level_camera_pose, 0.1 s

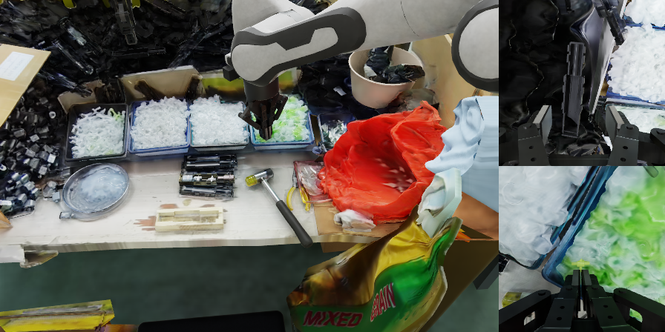R 26 655 734, 8 99 -9, 80 -1 60, 2. L -277 465 872, -2 99 16, 20 17 -97, 50. Camera 727, -1 72 69, 100 2 0
R507664434508599491580499560002 L431616468498599516520517403050

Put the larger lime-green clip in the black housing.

R505659430508599490581499558001 L431616468498599516520516403050
